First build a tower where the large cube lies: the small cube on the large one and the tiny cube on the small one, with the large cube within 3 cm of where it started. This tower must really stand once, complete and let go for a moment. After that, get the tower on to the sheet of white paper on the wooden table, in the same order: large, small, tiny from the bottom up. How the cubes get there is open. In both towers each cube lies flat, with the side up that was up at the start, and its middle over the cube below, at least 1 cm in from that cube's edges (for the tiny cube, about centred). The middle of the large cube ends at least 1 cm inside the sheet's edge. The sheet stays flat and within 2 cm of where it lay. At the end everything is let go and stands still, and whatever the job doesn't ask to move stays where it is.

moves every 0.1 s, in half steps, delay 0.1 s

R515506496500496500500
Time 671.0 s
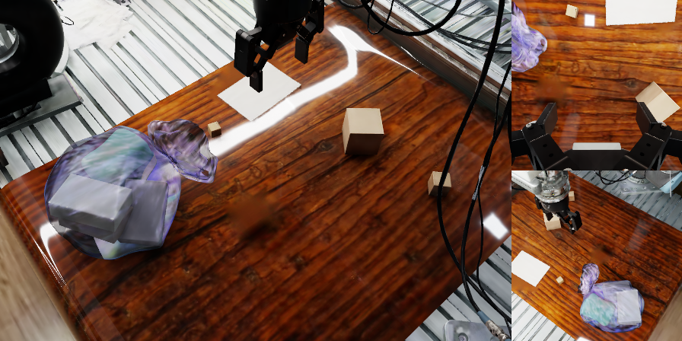C553 R513636393502600497426500433088

R529510492500490500500
R561522485502480501494
R583528480502472501494
R611538474501466503489
R619540471501462503494
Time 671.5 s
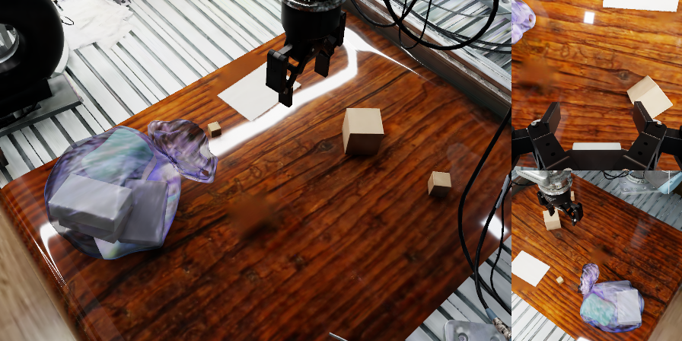C553 R525641389502600498436500423082

R624544469501460503489
R624544469504460502494
R626544470502460501489
R624544469501460503494
R623546471501460503490
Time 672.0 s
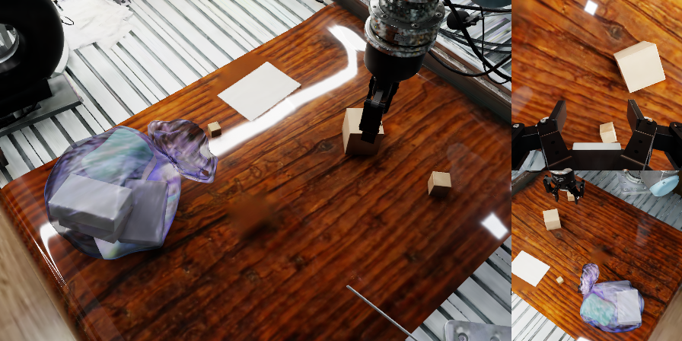C553 R556652382501600499466499406065

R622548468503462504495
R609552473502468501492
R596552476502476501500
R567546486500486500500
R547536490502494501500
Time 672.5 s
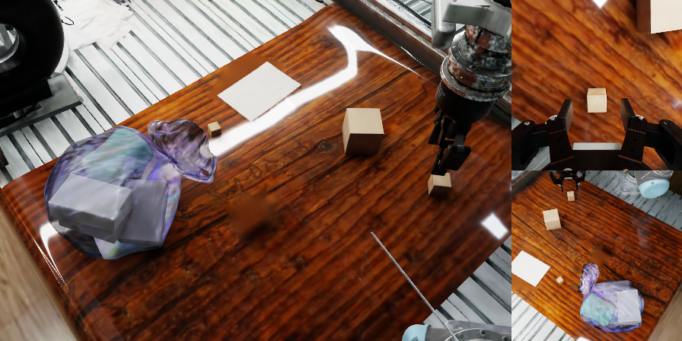C553 R578663376500600499487499401057

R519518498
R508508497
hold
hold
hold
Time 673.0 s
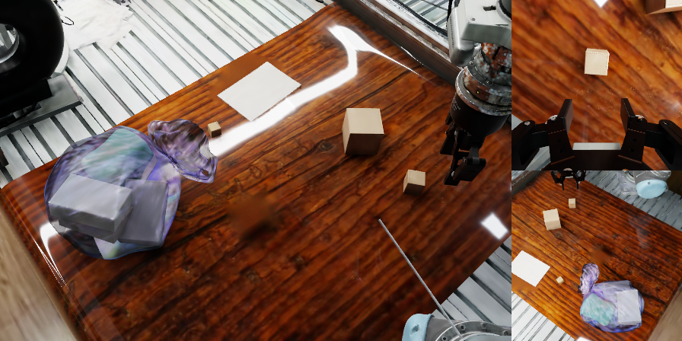C553 R582666375500600500489500401057

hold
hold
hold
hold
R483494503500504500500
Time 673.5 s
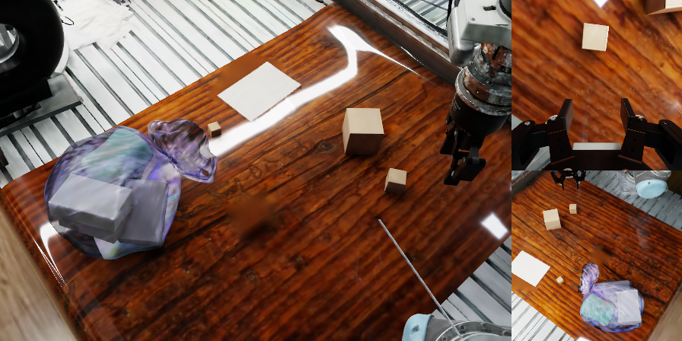C553 R582666375500600500489500401057

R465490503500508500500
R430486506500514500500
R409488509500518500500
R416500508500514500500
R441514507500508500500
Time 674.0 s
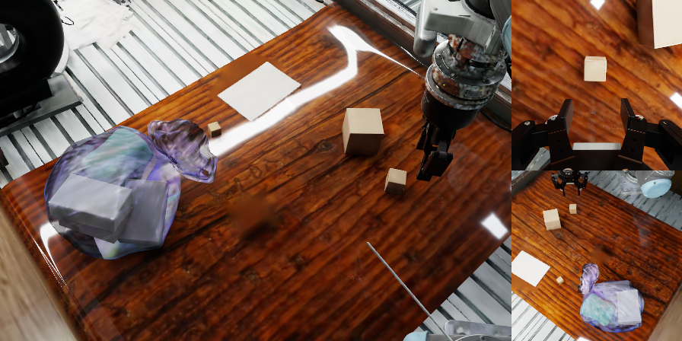C553 R567664376500600500479500402057

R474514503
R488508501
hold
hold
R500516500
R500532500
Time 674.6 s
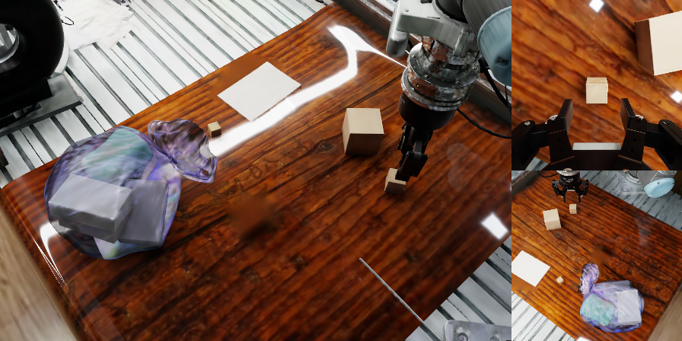C553 R564666377500600500478500402057

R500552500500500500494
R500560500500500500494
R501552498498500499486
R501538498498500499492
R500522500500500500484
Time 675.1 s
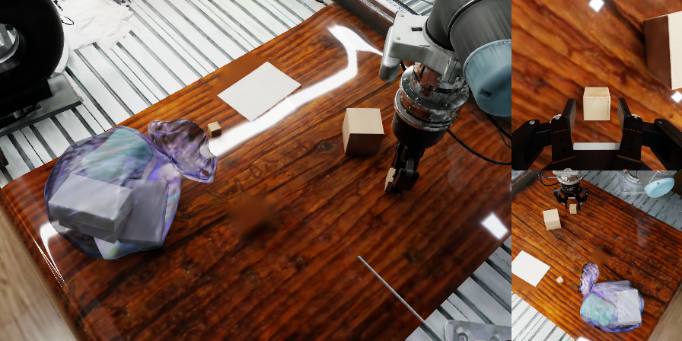C553 R564677376500600500478500402047

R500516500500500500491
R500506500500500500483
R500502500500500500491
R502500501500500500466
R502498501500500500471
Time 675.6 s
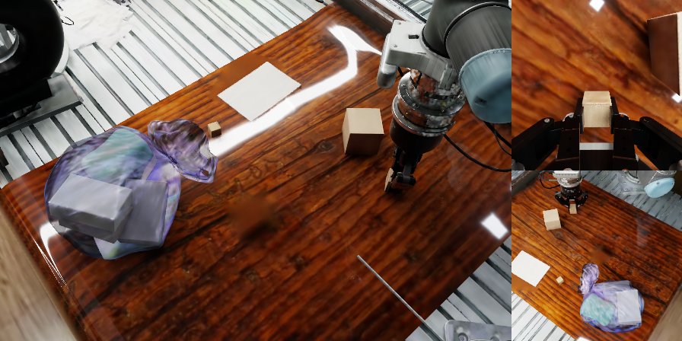C553 R564679376500600500478500402029

R500498500500500500471
R500500500500500500471
R502500501
hold
R500484500
R499468502
R492436516500496500490
R486418529500490500490
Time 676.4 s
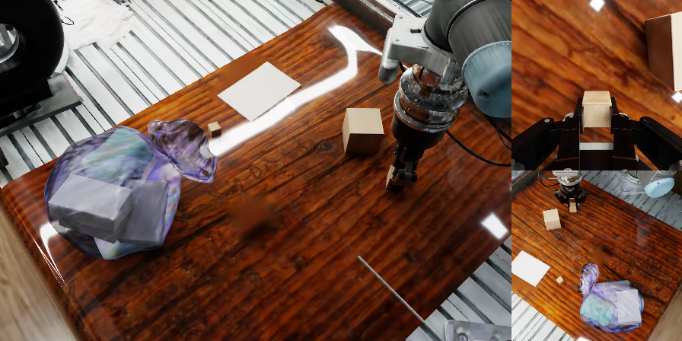C553 R564674377500600500478500402029

R469412563500480500490
R459422585500472500490
R452450599500472500490
R455472594500474500490
R466500570500484500490
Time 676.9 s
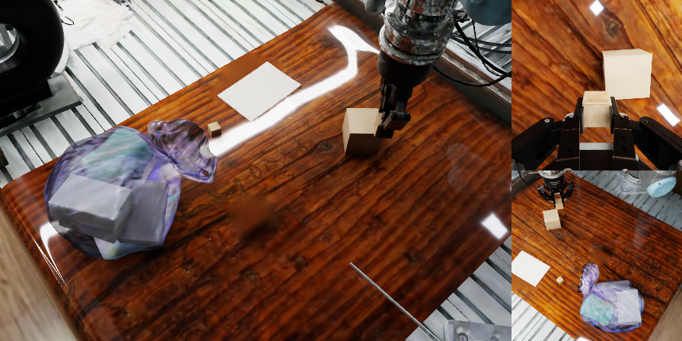C553 R555659395499600500497500400029

R476510549500492500490
R490512522
R495504511
hold
hold
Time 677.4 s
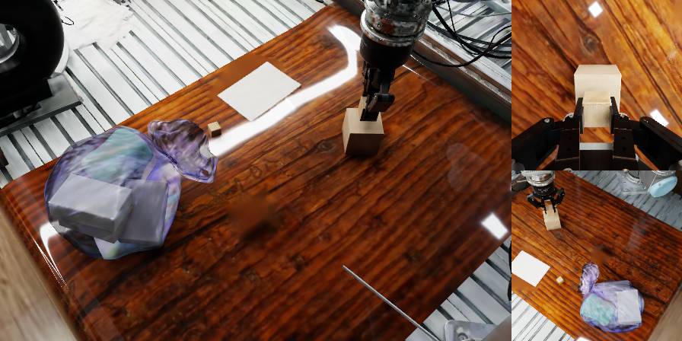C553 R552661401499600500500500400029

R499506502
R499512502
R500518500
R501520498
R501518498
R501516498
R501510498
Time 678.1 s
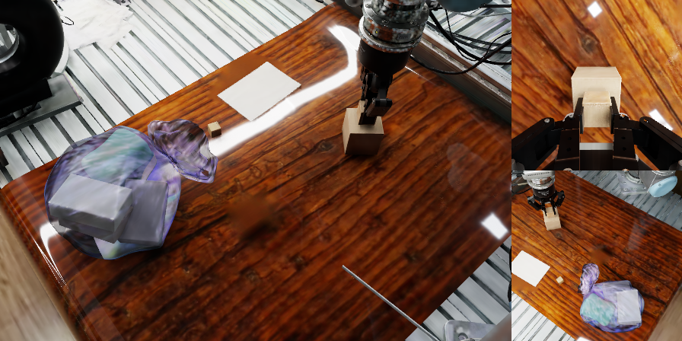C553 R552664401499600500500500400029

R501506498
hold
hold
R501502498498500499514
R501502498498500499505
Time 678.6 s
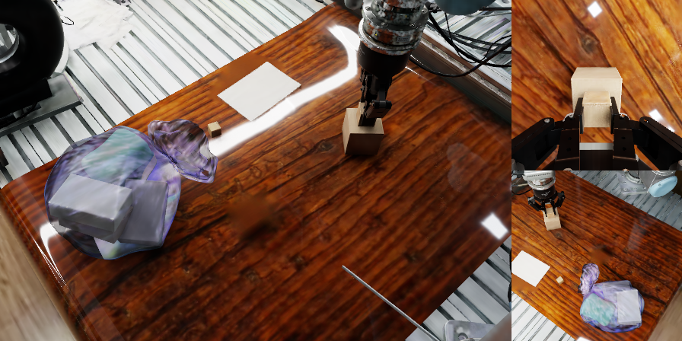C553 R552664401499600500500500400029

R501500498500500500518
R500498500500500500513
R496482500500498500514
R491466500
R456458503500490500500
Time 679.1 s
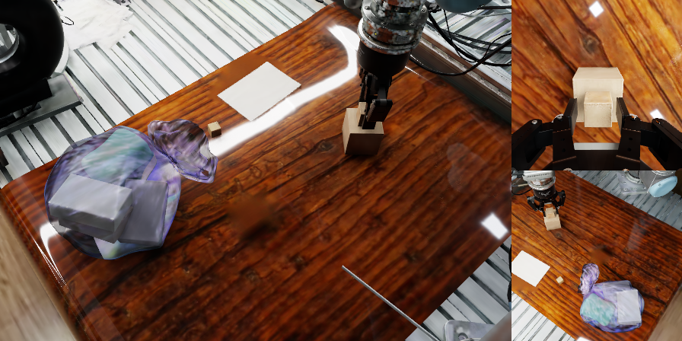C553 R551663401500600499500499400048

R423458503502484501500
R383480503502474501500
R366500501500470500500
R352516502500468500500
R354516503500468500500
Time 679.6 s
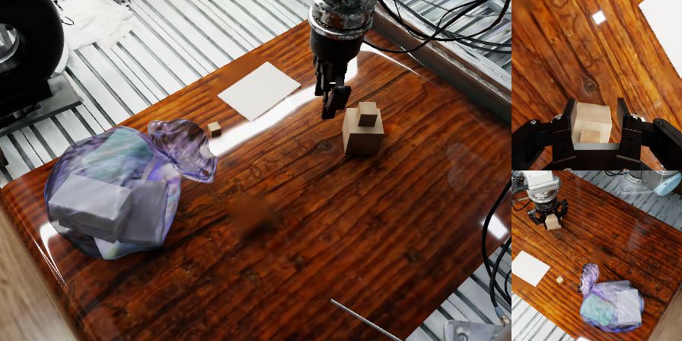C553 R530659401499600499517500401049

R354516503500468500500
R354518503500468500500
R366528501500474500500
R377538500500478500500
R414538503500488500500
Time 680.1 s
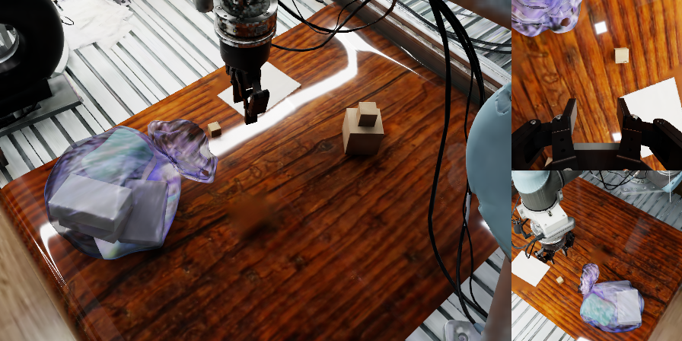C553 R497664401500600499539499408049

R441534502500492500500
R477518502
R488506501
hold
hold
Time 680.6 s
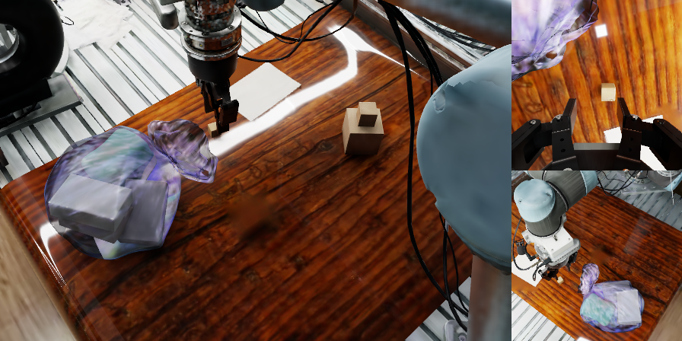C553 R488669401500600499544499410049

R496510509
R494522517
R492540521500500500492
R494550517500500500492
R497546510500500500484
R501536503501500498492
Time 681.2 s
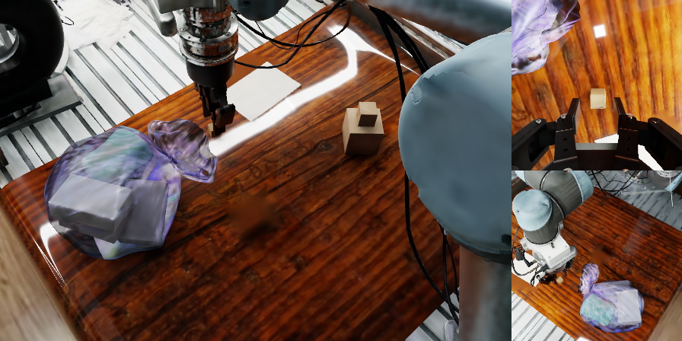C553 R486677405499600500544500410041

R503522499501500498484
R501518498500500500492
R501510498500500500483
R501506498498500499492
R503502499498500499475
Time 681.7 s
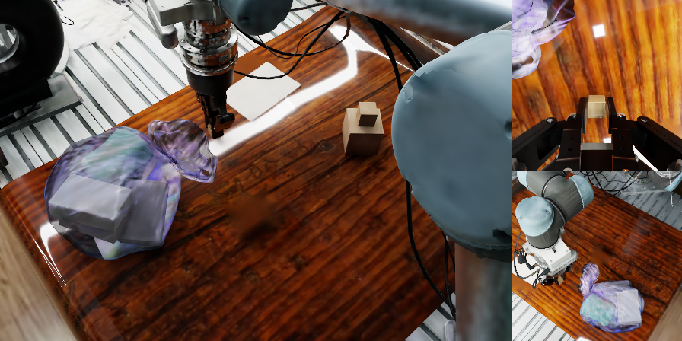C553 R486680405500600500544500410018

R501502498498502499482
R500502500500502500482
R502502501500500500482
hold
hold
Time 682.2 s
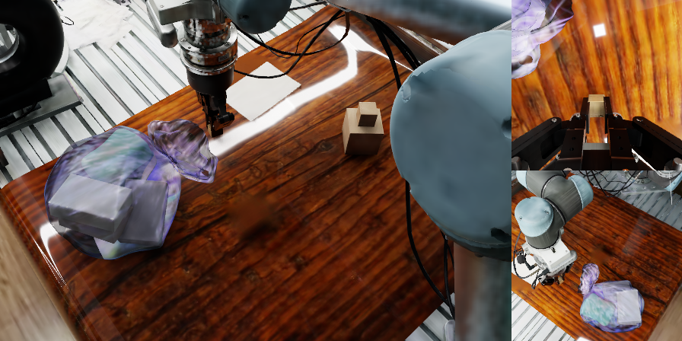C553 R486679405500600500544500410018

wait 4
R504486497
R505472498
R526440497500506500490
R545420500500510500490
R581416497500520500490
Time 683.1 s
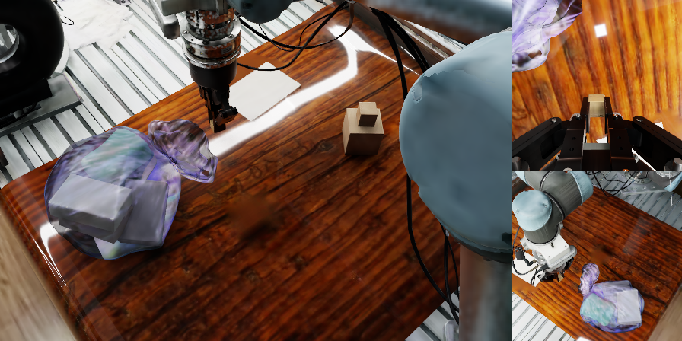C553 R489673404500600499543499410018

R604428497500522500490
R623444493502528501490
R628452493500526500490
R629458491500528500490
R631458492500528500490
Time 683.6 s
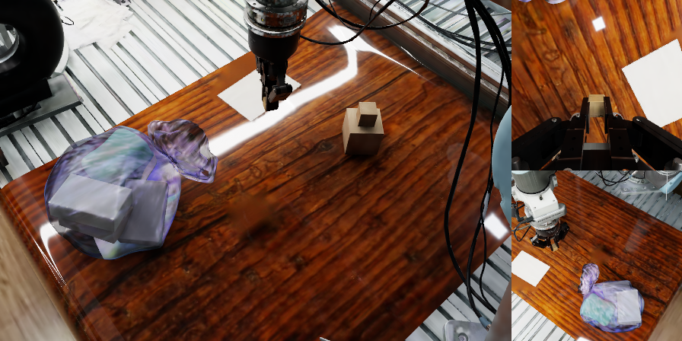C553 R513659403500600500525500403018

R630460490500528500490
R631458490500528500490
R622474492500524500490
R613488492500520500490
R580508495500510500490
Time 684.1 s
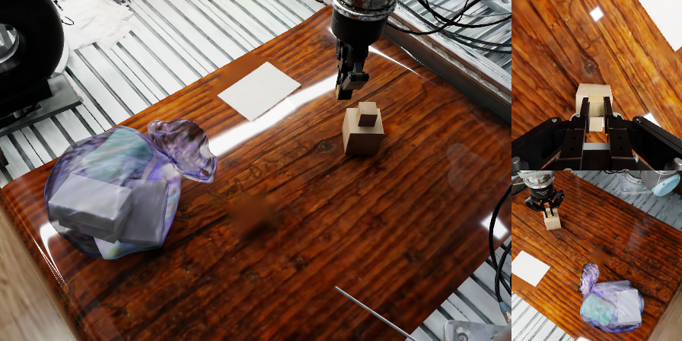C553 R545651401500600500503500400018

R555514496
R523514498
R509506500
R500500500
hold
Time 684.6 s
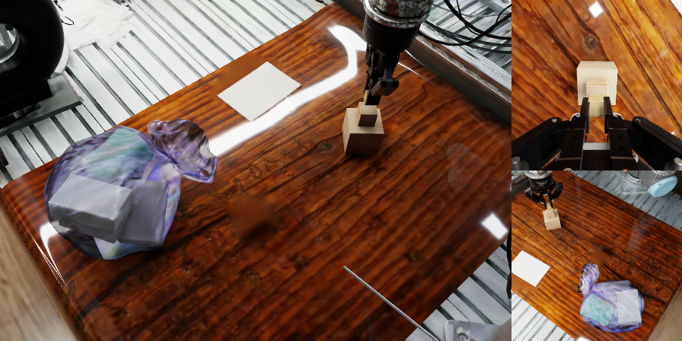C553 R552653401499600500501500400018

R500506500
R500512500
R500518500
R500520500
R500518500
R500514500
R500508500
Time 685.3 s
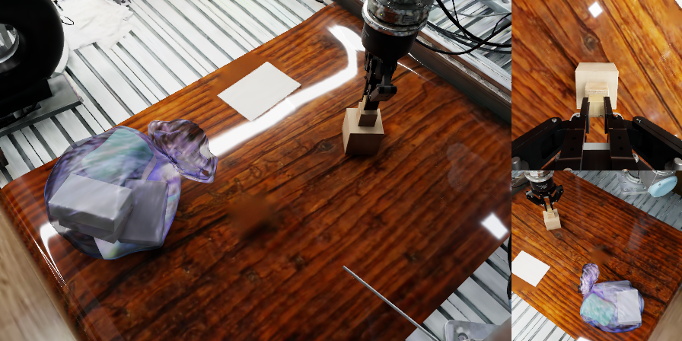C553 R552657401499600500501500400018

R500504500
hold
hold
R501502498500500500514
R501500498500500500505
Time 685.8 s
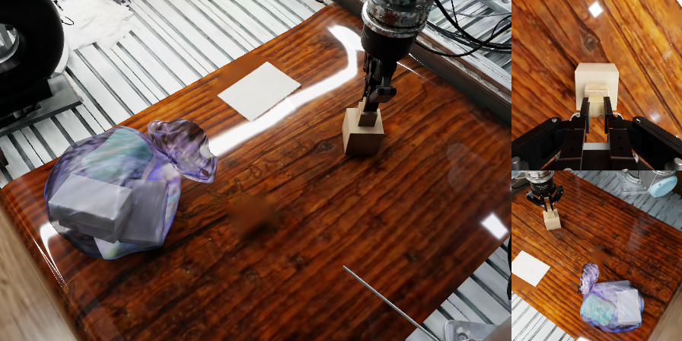C553 R552657401499600500501500400018

R500500500500500500518
R500498500500500500511
R500488500500500500536
R502478501500500500524
R501462503500500500538
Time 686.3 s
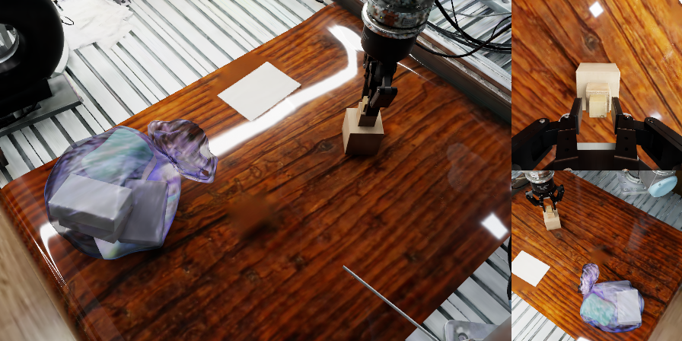C553 R552657401500600499501499400043

R501454503500500500526
R499456502500500500525
R500462500502500501513
R500478500502500501510
R500488500
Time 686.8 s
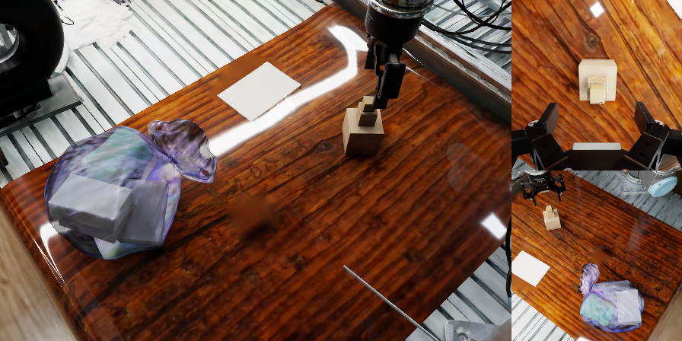C553 R552648401499600500501500400085

hold
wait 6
R500514500
R500530500
R500552500
R500564500498502499500
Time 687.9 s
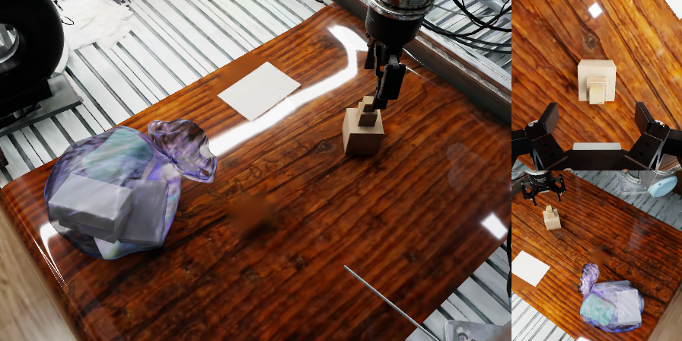C553 R552651401499600500501500400085

R501572498
R501572498
R499566497500500500492
R499558497500500500492
R499544497500500500486
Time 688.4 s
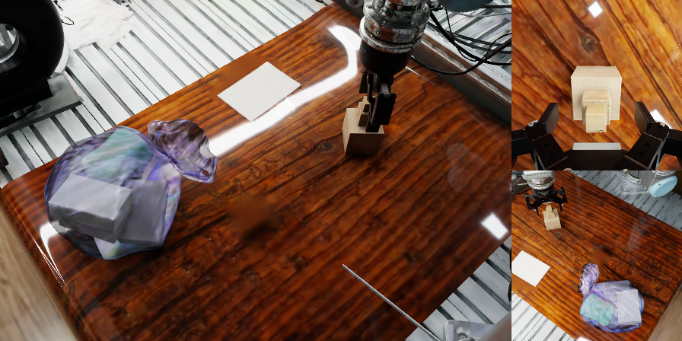C553 R552665401499600500500500400081

R499534497498500499494
R498524499498500499487
R499518497500500500492
R501510498500500500484
R501506498500500500491
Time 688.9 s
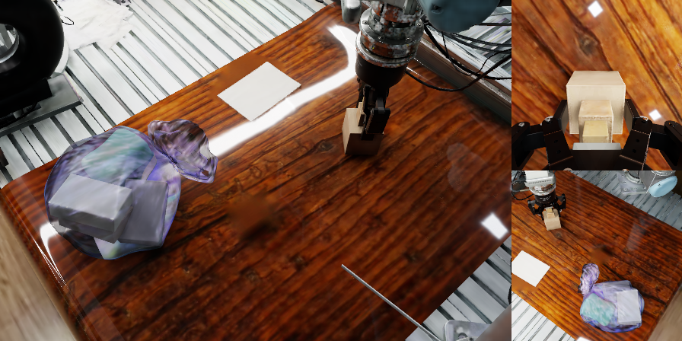C553 R552671401499600500500500400064

R500502500500500500460
R501496498500500500460
R500498500500500500460
R501498498498500499460
hold
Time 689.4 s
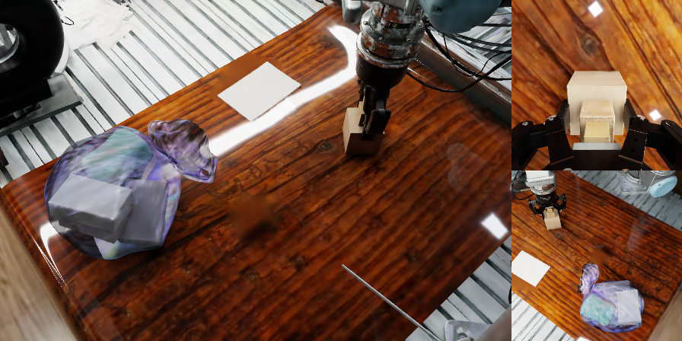C553 R552670401499600500500500400060

hold
R497490501
R495478502
R479470512
R464468523
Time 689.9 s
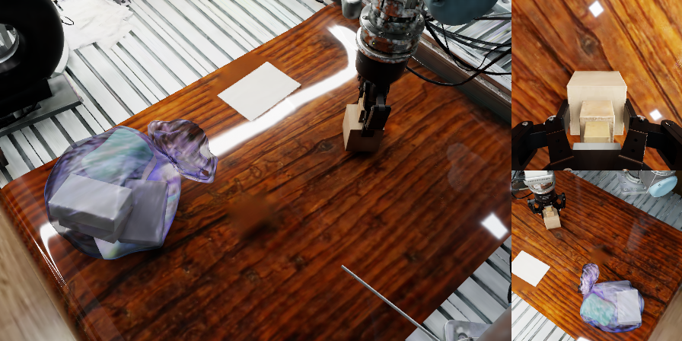C553 R551667401500600499500499400060

R440480542
R426494551
R411502559
R408502562
R407502564
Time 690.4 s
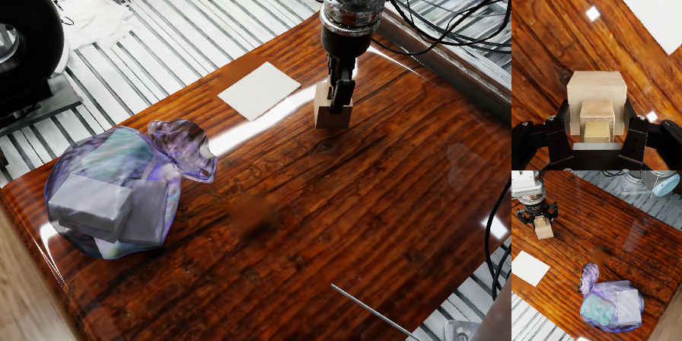C553 R534664413500600500501500400060

R407502564
R408504562
R408504562
R419508552
R431512546
